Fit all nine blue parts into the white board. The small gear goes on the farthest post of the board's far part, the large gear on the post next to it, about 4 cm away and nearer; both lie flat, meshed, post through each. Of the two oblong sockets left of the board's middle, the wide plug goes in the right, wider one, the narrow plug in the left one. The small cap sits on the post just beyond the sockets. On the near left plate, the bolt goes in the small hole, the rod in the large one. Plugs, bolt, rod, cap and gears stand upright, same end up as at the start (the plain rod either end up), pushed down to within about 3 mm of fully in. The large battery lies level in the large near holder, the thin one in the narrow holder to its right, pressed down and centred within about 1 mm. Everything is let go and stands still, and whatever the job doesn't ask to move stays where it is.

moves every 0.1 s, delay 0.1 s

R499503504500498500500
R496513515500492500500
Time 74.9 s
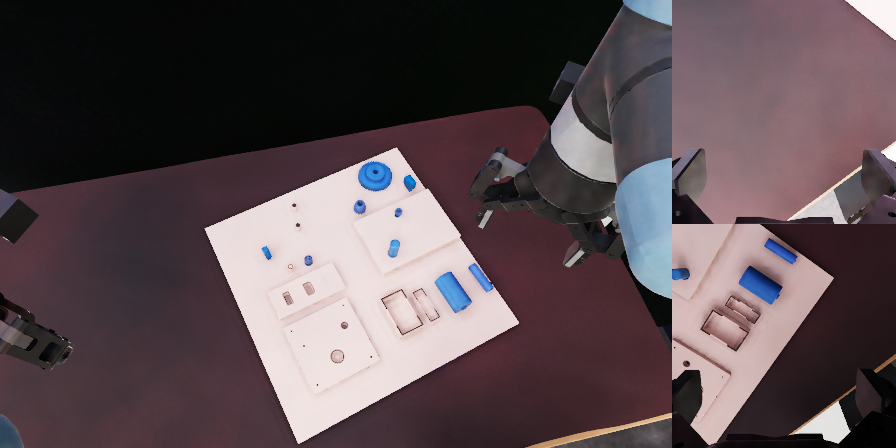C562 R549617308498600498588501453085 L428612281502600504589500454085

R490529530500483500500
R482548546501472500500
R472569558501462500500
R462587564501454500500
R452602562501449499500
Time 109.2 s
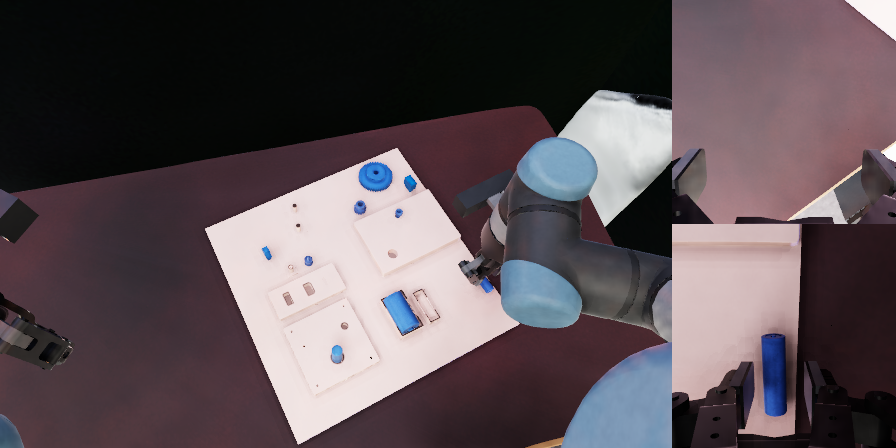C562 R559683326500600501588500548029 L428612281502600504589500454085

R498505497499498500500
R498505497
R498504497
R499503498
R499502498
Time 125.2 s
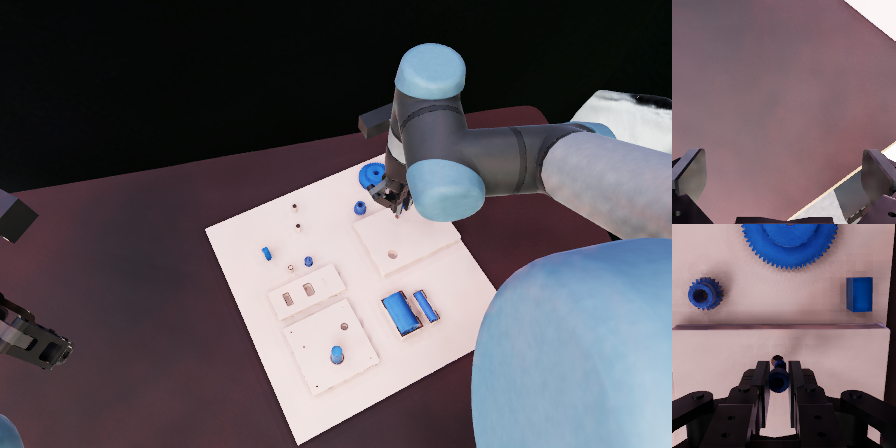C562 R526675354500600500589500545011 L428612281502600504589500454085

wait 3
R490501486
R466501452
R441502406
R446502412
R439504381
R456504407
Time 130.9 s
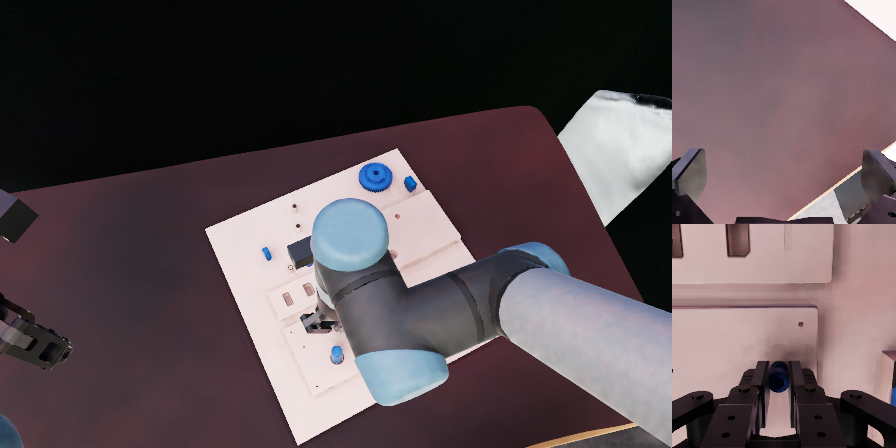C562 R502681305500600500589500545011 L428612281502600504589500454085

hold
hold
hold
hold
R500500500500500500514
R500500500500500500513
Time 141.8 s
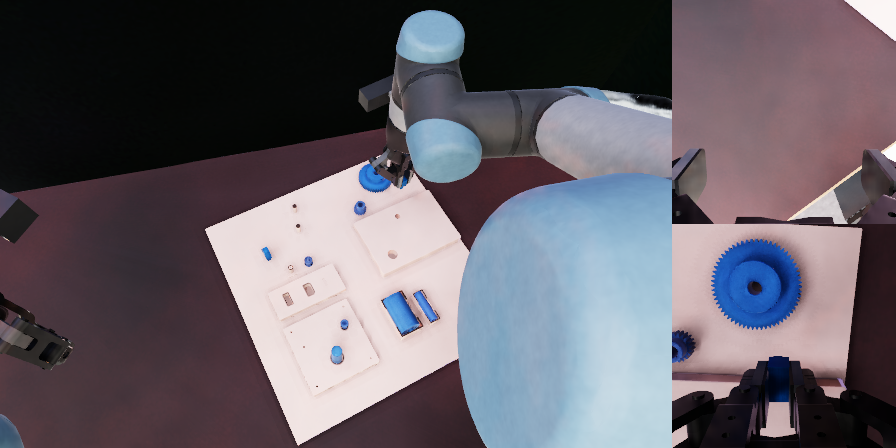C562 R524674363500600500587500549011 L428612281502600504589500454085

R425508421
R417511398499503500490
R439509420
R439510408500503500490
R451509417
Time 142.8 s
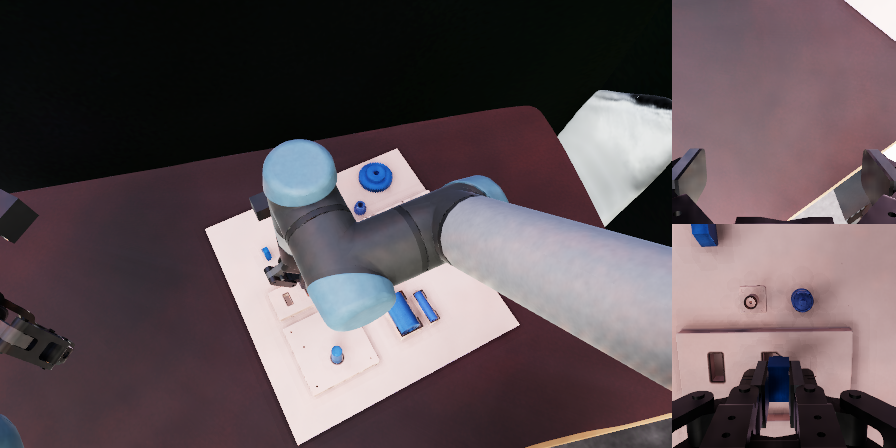C562 R489678321500600500589500545011 L428612281502600504589500454085

R500501499
R501500502
R502500504
R502500505
R502500505
R502500504
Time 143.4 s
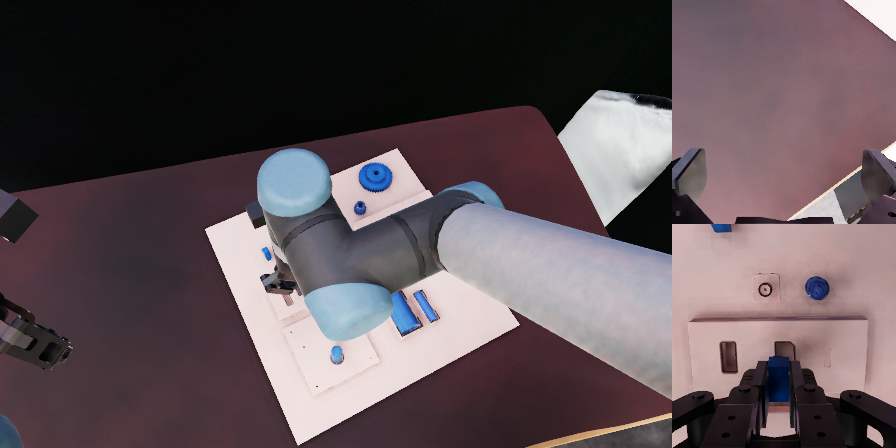C562 R488679319500600500589500545011 L428612281502600504589500454085

R501500503
hold
hold
hold
hold
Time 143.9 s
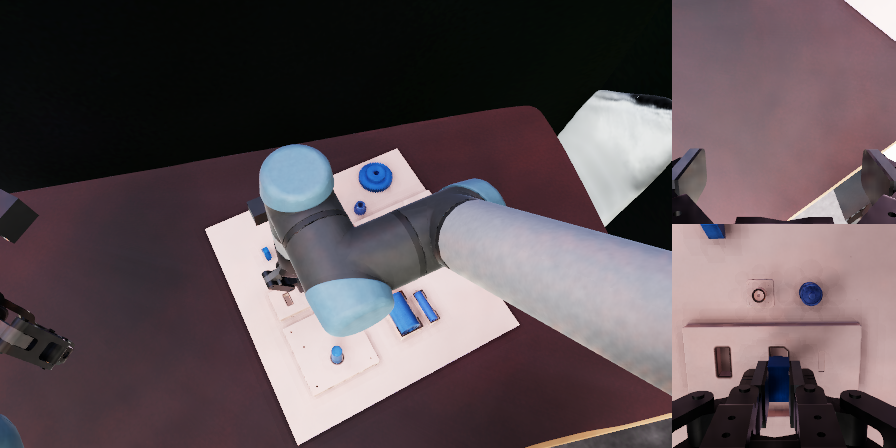C562 R489679320500600500589500545011 L428612281502600504589500454085

hold
R500501499
R500502499
R500503500
R500504500
R500505500
R500504499
R500504499
R500504499
R500503499
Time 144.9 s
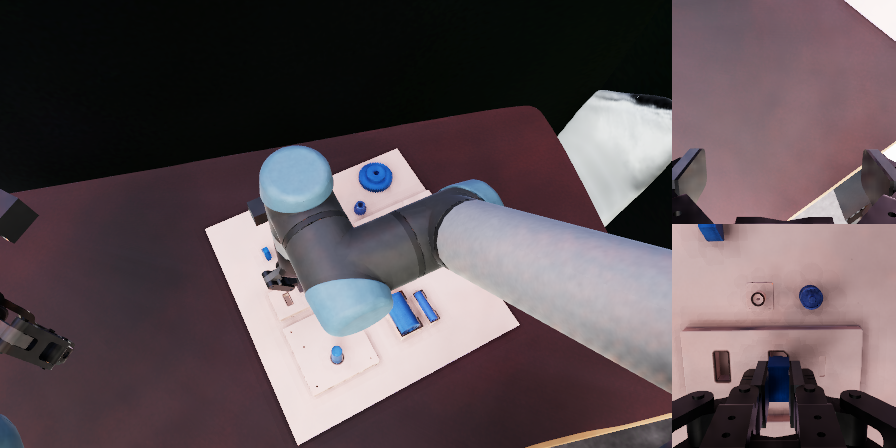C562 R488680320500600500589500545011 L428612281502600504589500454085

R501503498
R501503498
R501503498
R501503498
R500503499
R500503499
R500503499
R500502499
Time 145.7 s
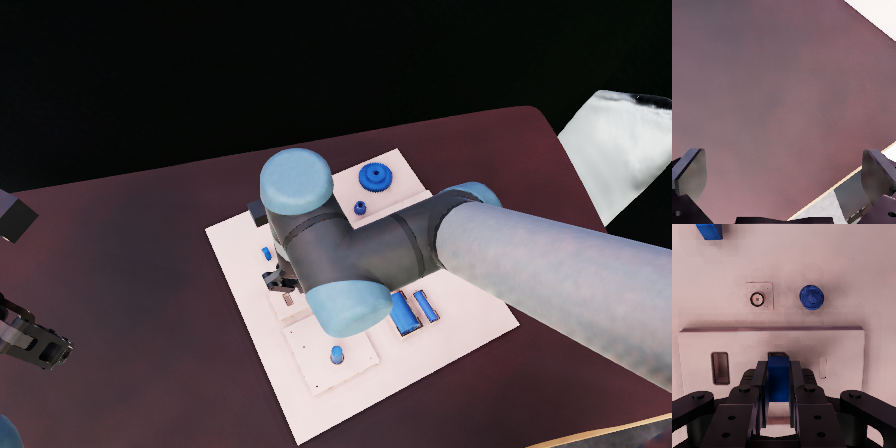C562 R488681320500600500589500545011 L428612281502600504589500454085

R500502500
hold
R500502500
hold
hold
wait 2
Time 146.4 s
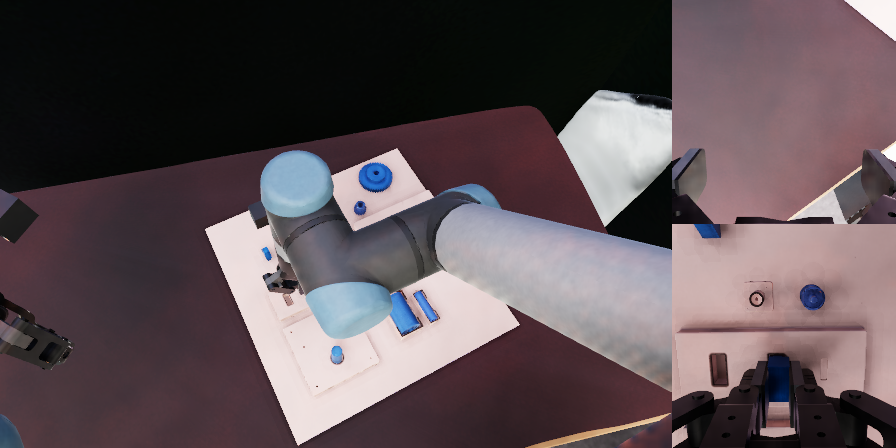C562 R488682320500600500589500545011 L428612281502600504589500454085

hold
R500500500
R500501500
hold
R500502500
R500503500
R500503500
R500503500
R500502500
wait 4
R500500500500500500514
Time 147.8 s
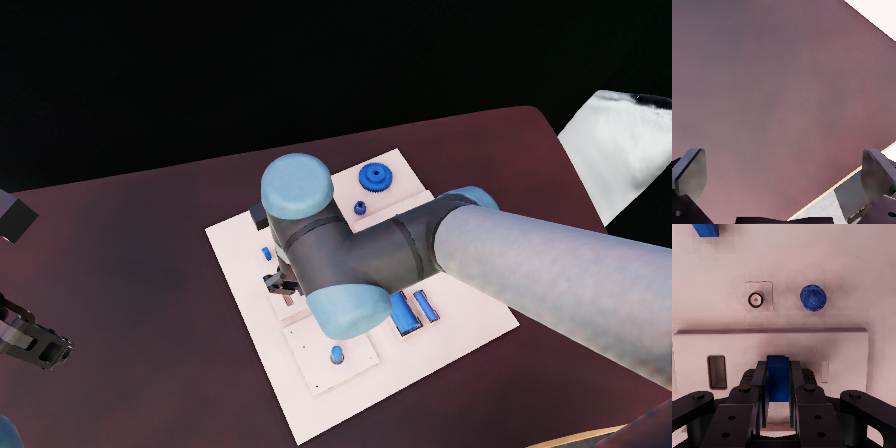C562 R488683320500600500589500545011 L428612281502600504589500454085

R500500500500500500513
R500494500500500500513
R500488500500500500513
R500482500
R499477501
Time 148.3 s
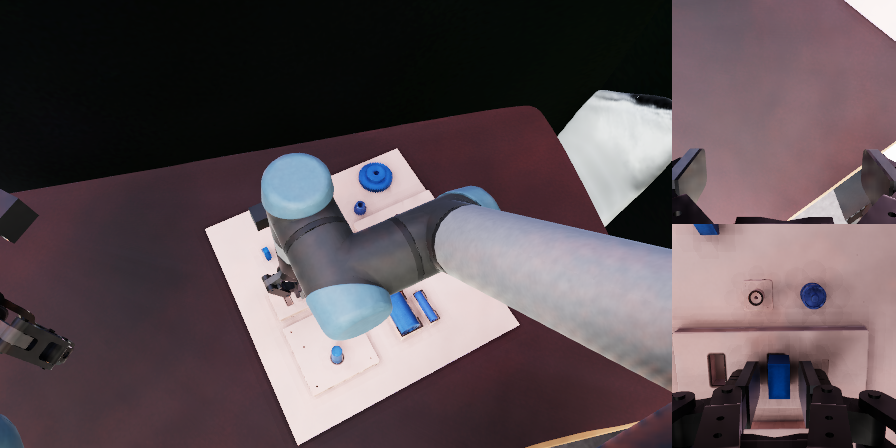C562 R489682320500600500589500545024 L428612281502600504589500454085

R499477502
R499481502
R499486502
R499491502
R499493502
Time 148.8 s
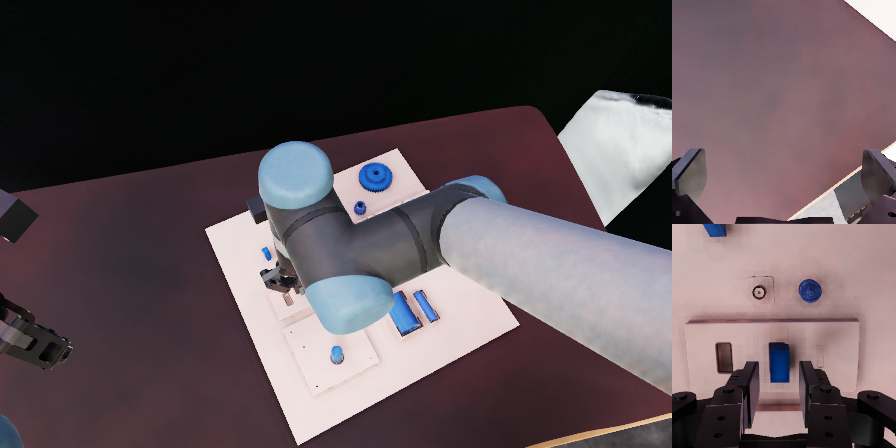C562 R489677319500600499589500545024 L428612281502600504589500454085

R499495502
R499496502
R499497502
hold
hold
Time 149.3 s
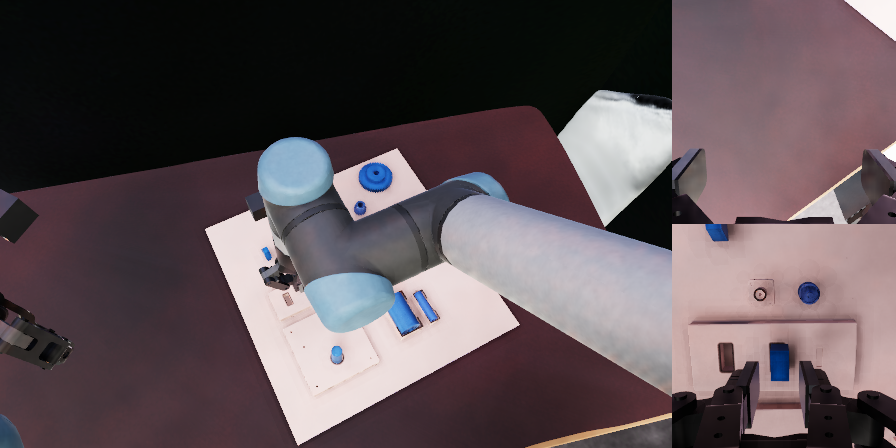C562 R488676320500600500589500545024 L428612281502600504589500454085

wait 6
R489501510
R465502532
R440505553
R433507557
R445506545
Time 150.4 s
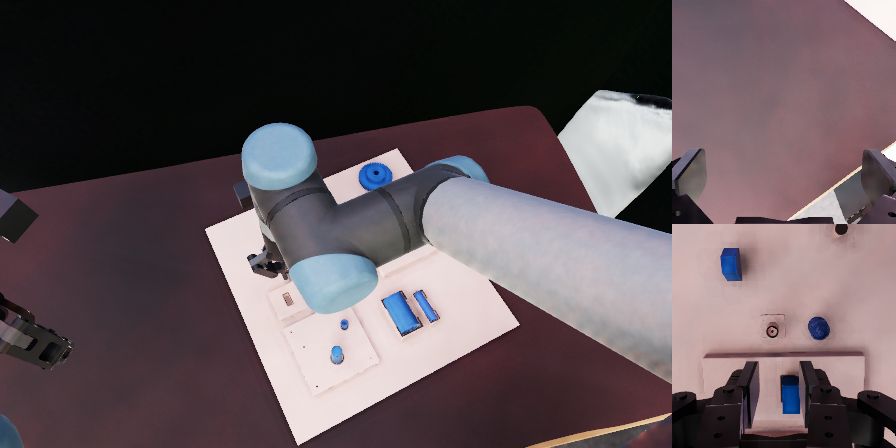C562 R482676327500600500589500545024 L428612281502600504589500454085

R463505529
R479504515
R489503507
R495502503
R498501500
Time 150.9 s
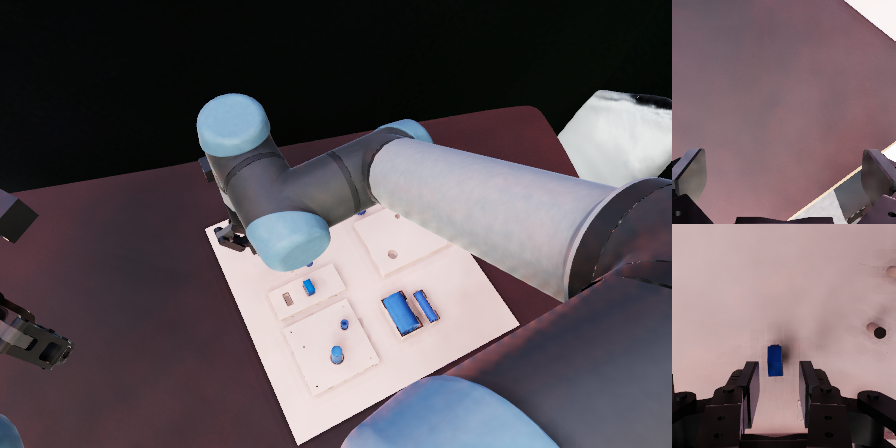C562 R471677336500600500589500545024 L428612281502600504589500454085

hold
hold
R502500499
hold
hold
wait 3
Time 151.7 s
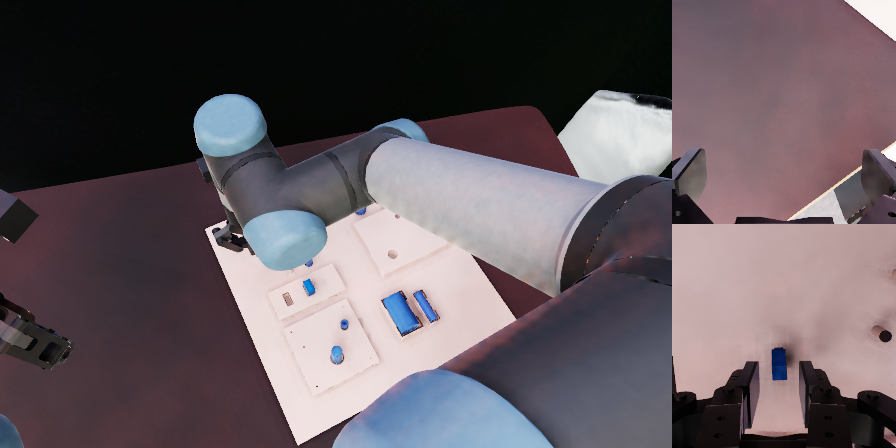C562 R470678336500600500589500545024 L428612281502600504589500454085

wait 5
R499502500
R499504500500499500500
R499506499
R499507499500498500500
R500508499
R500508498
R500508498499498500500
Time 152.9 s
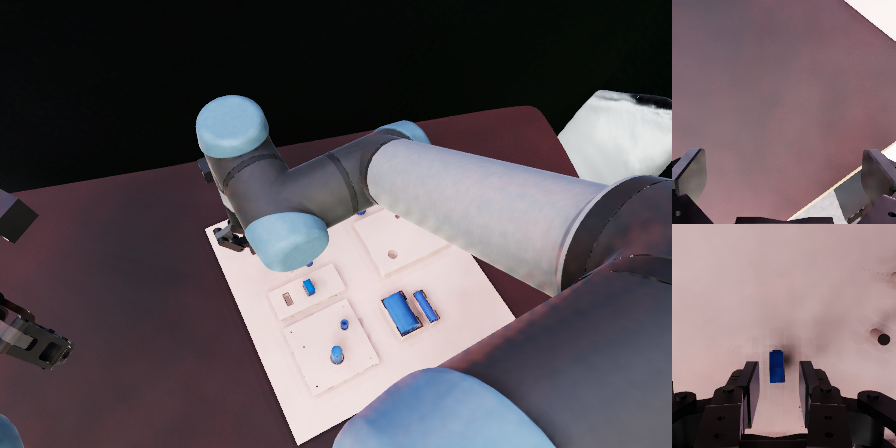C562 R470678336500600501589500546024 L428612281502600504589500454085

R500508498
R500508498
R499508498
R499508498499498500500
R499508498
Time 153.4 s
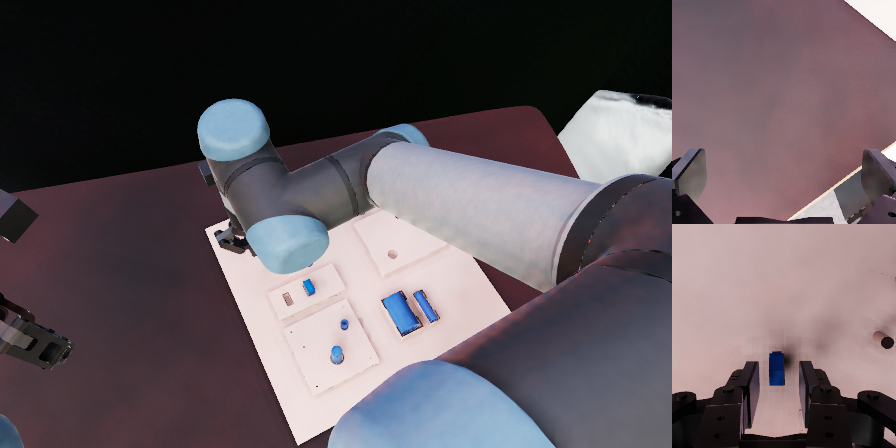C562 R470679336500600500588500547024 L428612281502600504589500454085

R499508498
R500508498
R500508498
R500508498499499500500
R500508498
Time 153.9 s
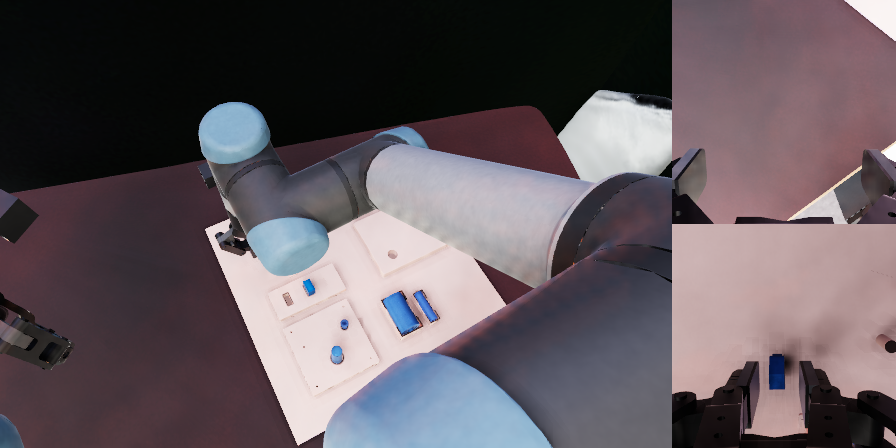C562 R470681336500600500587500549024 L428612281502600504589500454085

R499507498
R499506498
R499505498
R500504498
R500504498
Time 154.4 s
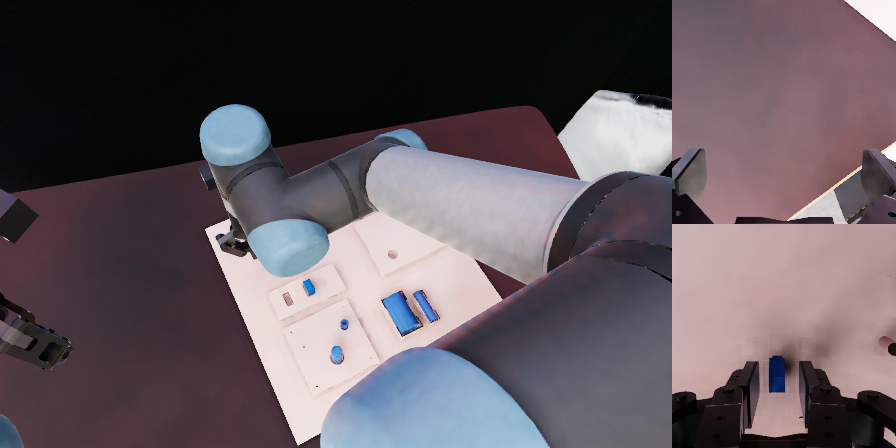C562 R470682336499600500587500549024 L428612281502600504589500454085

R500503498
R500503499
hold
hold
hold
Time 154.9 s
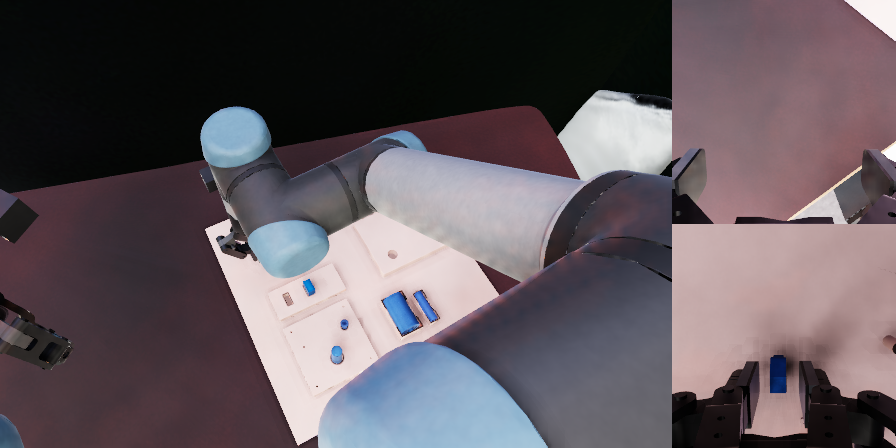C562 R470683336500600499587501549024 L428612281502600504589500454085

hold
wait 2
R500499500501499500476
R500499500501499500476
R500499500501499500476
hold
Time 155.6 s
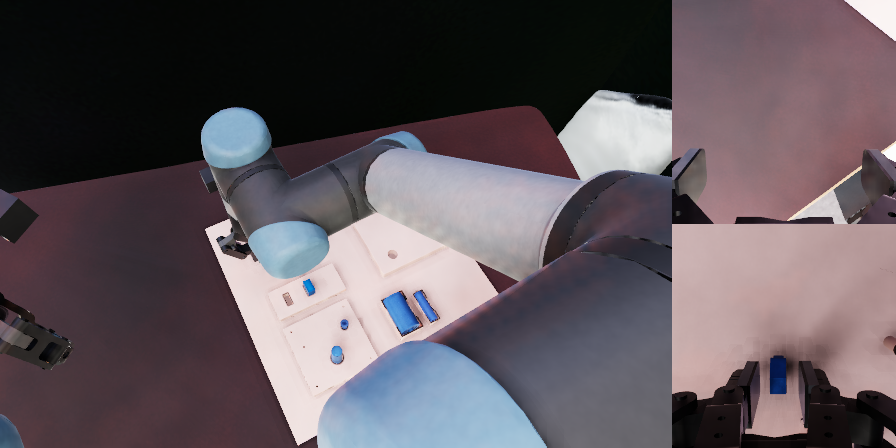C562 R470683336500600500587501549016 L428612281502600504589500454085

R499498500500500499491
R499498500500500499491
R499499500500500500491
hold
hold
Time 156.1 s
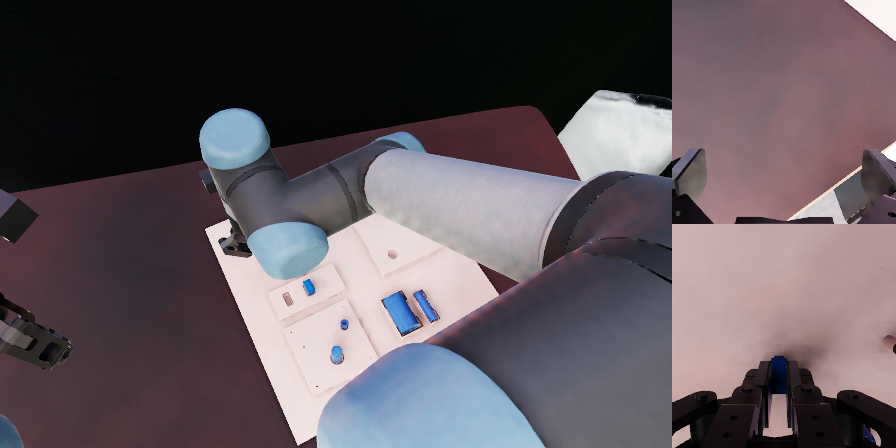C562 R471683335500600500587500550009 L428612281502600504589500454085

hold
R499493501
R499487501
R500482501
R500485500
R500489500
R500494500
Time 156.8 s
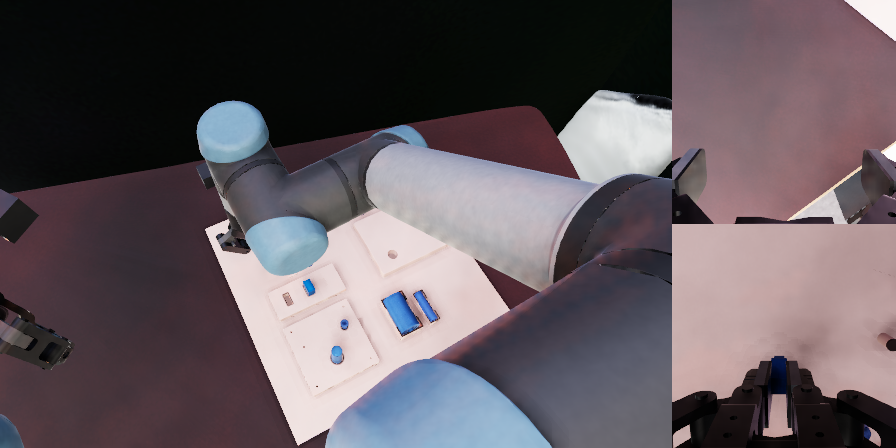C562 R470679336500600500587500550009 L428612281502600504589500454085

R500497500
hold
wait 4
R507500488500501500491
R520500461500503500491
R534502433500505500491
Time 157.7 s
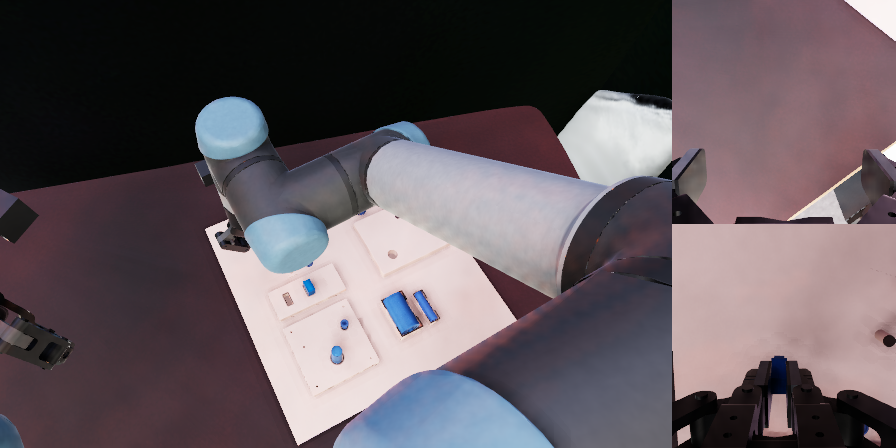C562 R470678335500600500587500550009 L428612281502600504589500454085

R538503425500505500491
R531503438500504500491
R521503457
R512503475
R506502487
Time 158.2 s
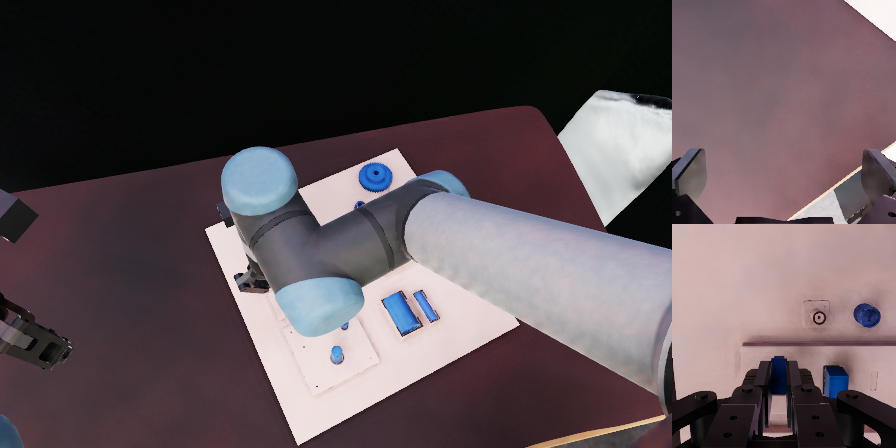C562 R479678318499600500589500546009 L428612281502600504589500454085

R503502494
hold
R499501503
R498500504
R498500505
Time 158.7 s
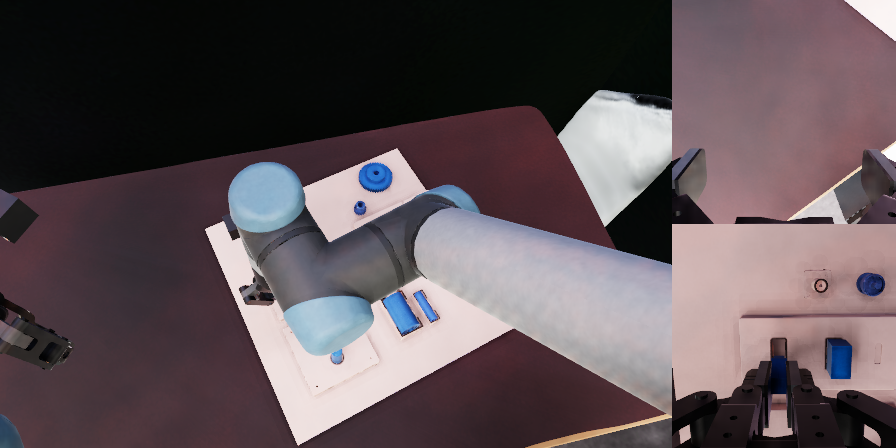C562 R481679314499600500589500545009 L428612281502600504589500454085

R498500504
R498500503
R499500502
hold
hold
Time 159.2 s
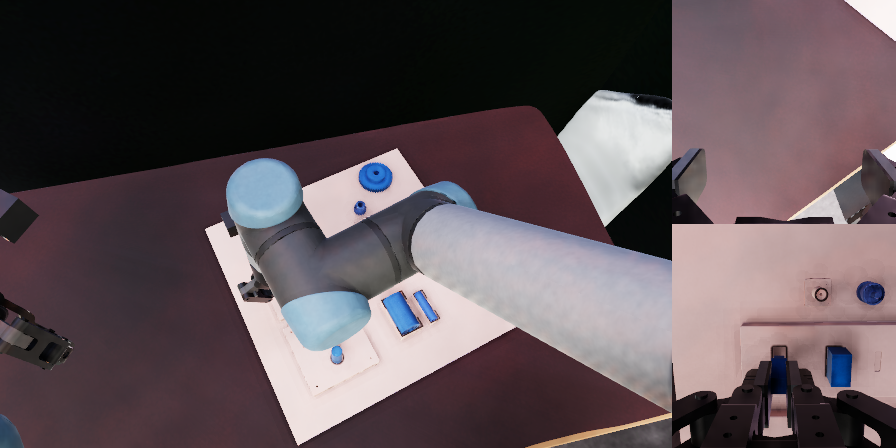C562 R480679316499600500589500545009 L428612281502600504589500454085

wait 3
R501501499
R500502500
R500503500
R500504500
R500505500
R500505500
R500505500
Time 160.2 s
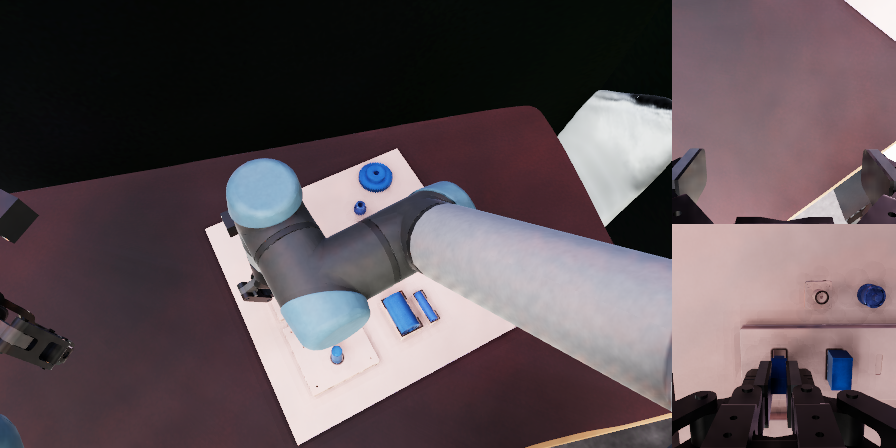C562 R480679316499600500589500546009 L428612281502600504589500454085

R500504500
R501504499
R501503499
R501503499
R501503499
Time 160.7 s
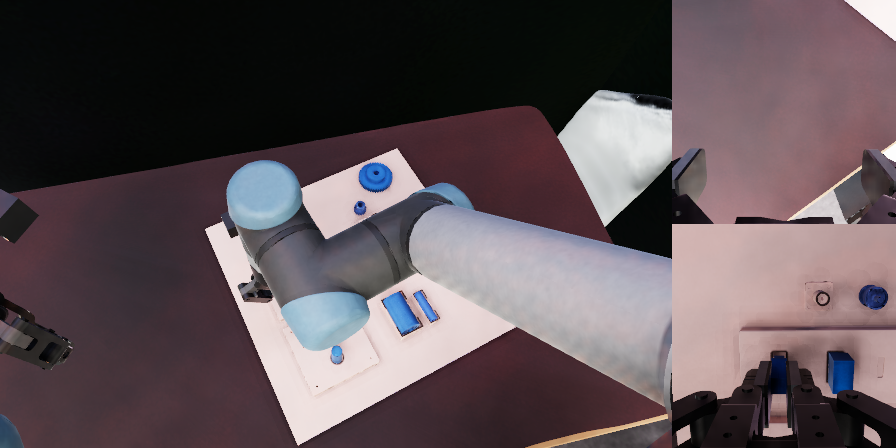C562 R480680316499600500589500546009 L428612281502600504589500454085

R500503499
R500503500
R500503500
R500502500
hold
R500502500
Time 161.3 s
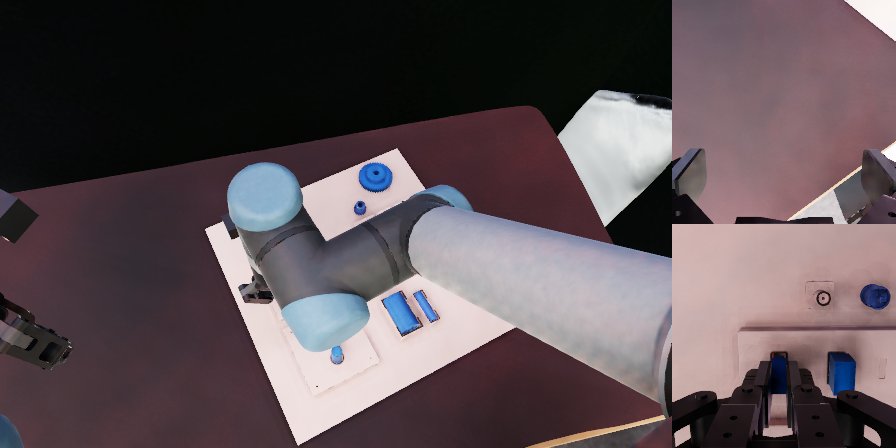C562 R480681316499600500589500546009 L428612281502600504589500454085

hold
R500502501
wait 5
R500501500
R500502500
R500502500
R500503500
